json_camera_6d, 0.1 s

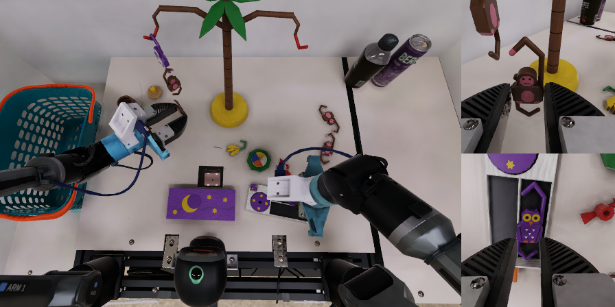R 173 111 520, 1 31 95, 8 -95 31, 22. L -136 -101 540, 73 -52 43, 65 73 -21, 30. Camera 583, -1 -28 -96
{"right": {"position": [0.173, 0.111, 0.520], "rotation": [-0.997, -0.075, 0.034, 0.082, -0.947, 0.312], "gripper": 0.022}, "left": {"position": [-0.136, -0.101, 0.540], "rotation": [0.203, -0.437, -0.876, 0.648, 0.731, -0.214], "gripper": 0.030}}

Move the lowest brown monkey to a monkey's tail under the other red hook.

{"right": {"position": [0.171, 0.117, 0.535], "rotation": [-0.999, -0.027, 0.019, 0.031, -0.958, 0.286], "gripper": 0.013}, "left": {"position": [-0.136, -0.101, 0.540], "rotation": [0.203, -0.437, -0.876, 0.648, 0.731, -0.214], "gripper": 0.026}}
